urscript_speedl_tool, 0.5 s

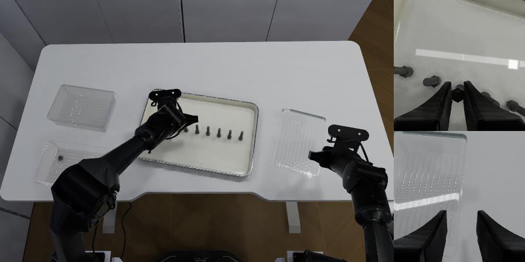R 344 748 291, 12 82 56, 98 0 -21, 29. L -89 813 426, -6 90 43, 99 1 12, 12. Camera 869, -2 90 44, 100 2 0

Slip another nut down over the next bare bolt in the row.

speedl(in_tool([0.000, 0.000, 0.000, 0.00, 0.00, 0.00]), a=5) # right
rq_move(179) # right
speedl(in_tool([-0.012, 0.001, 0.027, 0.03, -0.05, 0.00]), a=5) # left
rq_move(255) # left
